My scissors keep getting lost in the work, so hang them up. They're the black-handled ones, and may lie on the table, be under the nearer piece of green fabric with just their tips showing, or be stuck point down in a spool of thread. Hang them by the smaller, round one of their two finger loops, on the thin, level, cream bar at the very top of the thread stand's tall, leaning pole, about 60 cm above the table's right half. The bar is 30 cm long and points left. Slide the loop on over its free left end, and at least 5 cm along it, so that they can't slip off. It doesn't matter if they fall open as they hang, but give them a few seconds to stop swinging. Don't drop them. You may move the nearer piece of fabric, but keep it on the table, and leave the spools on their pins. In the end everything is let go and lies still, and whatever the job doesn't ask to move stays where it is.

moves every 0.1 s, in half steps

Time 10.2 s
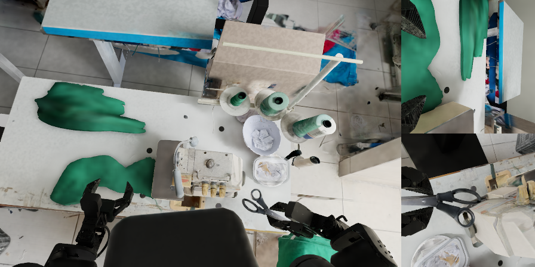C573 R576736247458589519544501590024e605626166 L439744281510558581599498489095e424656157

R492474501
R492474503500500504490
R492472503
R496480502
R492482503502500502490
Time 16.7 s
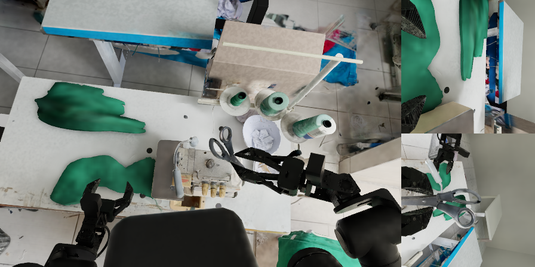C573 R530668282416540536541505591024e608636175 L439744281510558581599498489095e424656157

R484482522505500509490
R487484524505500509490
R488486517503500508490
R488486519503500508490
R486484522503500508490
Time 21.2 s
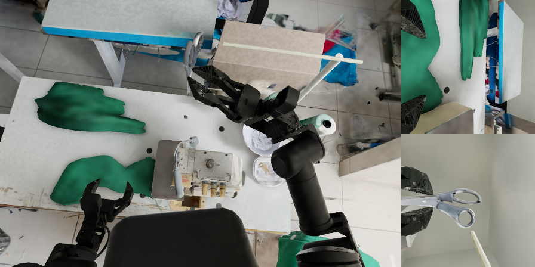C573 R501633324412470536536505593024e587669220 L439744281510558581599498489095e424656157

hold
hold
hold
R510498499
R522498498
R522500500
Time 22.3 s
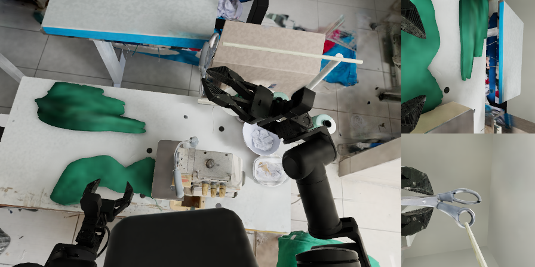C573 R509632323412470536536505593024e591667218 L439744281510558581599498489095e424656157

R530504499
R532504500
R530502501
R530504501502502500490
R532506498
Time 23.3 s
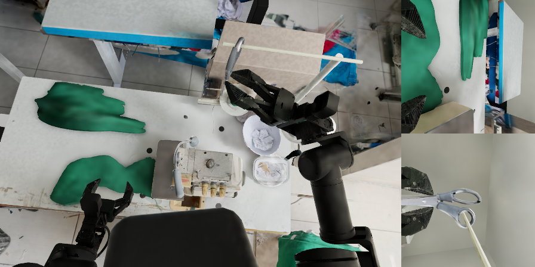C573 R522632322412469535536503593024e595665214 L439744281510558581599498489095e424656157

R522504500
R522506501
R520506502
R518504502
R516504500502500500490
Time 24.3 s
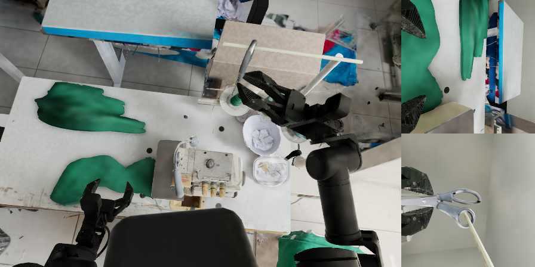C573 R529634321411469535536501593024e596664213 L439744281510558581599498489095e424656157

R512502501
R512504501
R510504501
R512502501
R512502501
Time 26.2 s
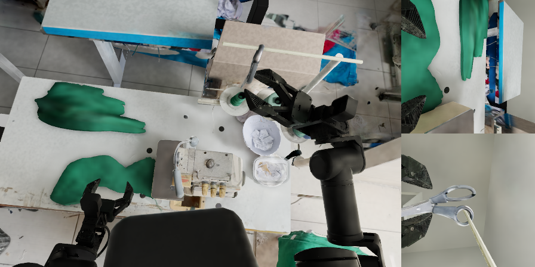C573 R533634321412469535537499593053e597663213 L439744281510558581599498489095e424656157

R500500500500500500540
R500500500500500500535
R500500500500500500524
R500500500500500500512
hold
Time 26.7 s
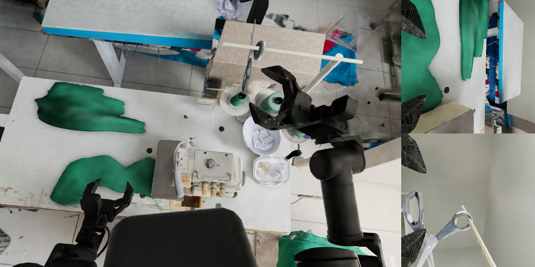C573 R534634321412469535537499593095e597663213 L439744281510558581599498489095e424656157

hold
hold
hold
R509500495
R521500488
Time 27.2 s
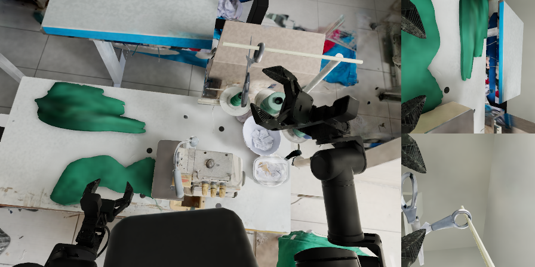C573 R535634321412469534537499593095e597663212 L439744281510558581599498489095e424656157

R526502485
R521502488
R519500486
R520500482
R522500481
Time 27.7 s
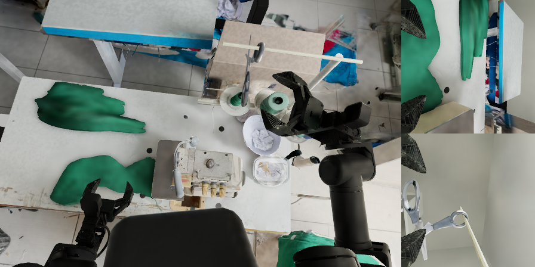C573 R541634317412469535537499593095e599662209 L439744281510558581599498489095e424656157

R520500482
R518500484
R516500484
R513500488
R511500489
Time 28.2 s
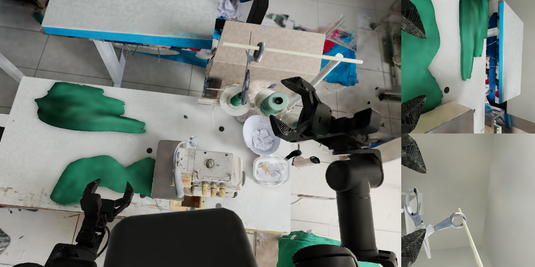C573 R545634314412469535537499593095e600660205 L439744281510558581599498489095e424656157

R509500487
R509500487
R509498487
R509498489
R507500489
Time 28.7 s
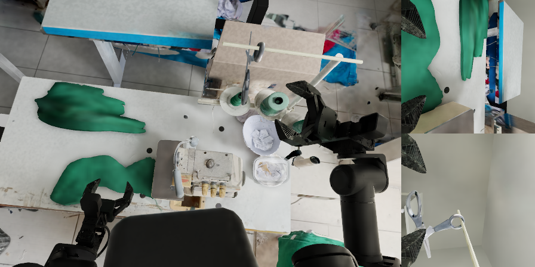C573 R548633311412469535537499593095e600659202 L439744281510558581599498489095e424656157

R505500491
R505500491
R505498491
R505498491
R505500491
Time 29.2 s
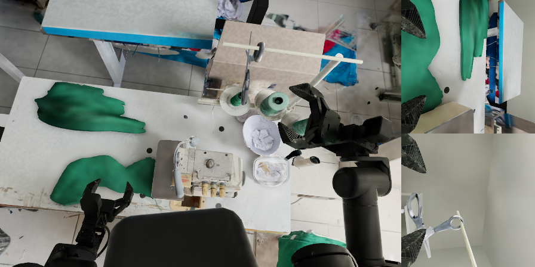C573 R549633309412469535537499593095e601659201 L439744281510558581599498489095e424656157

R503500494
R503498494
R503498492
R503500492
R505500491
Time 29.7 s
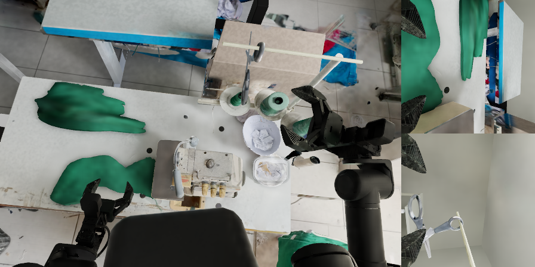C573 R550633308412469535537499593095e601658199 L439744281510558581599498489095e424656157

R505498491
R503498494
R502500496
hold
hold
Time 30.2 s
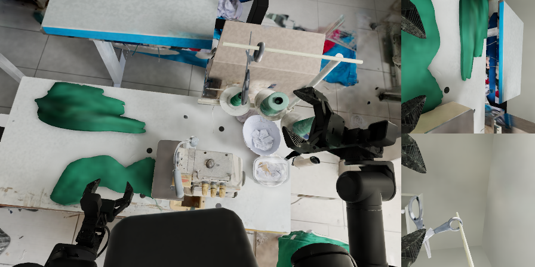C573 R551633307412469535537499593095e601658198 L439744281510558581599498489095e424656157

hold
hold
hold
hold
hold
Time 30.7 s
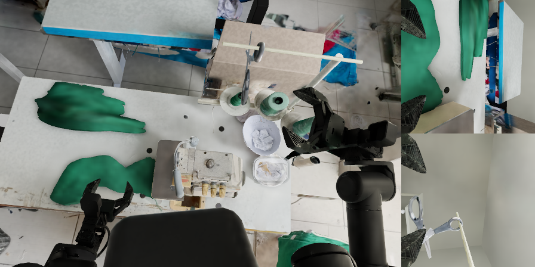C573 R551633307412469535537499593095e601658198 L439744281510558581599498489095e424656157

hold
hold
hold
hold
hold
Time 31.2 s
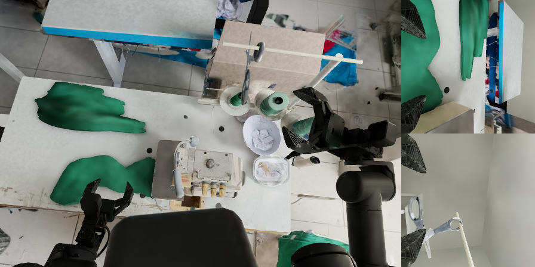C573 R551633306412469535537499593095e601658198 L439744281510558581599498489095e424656157

done
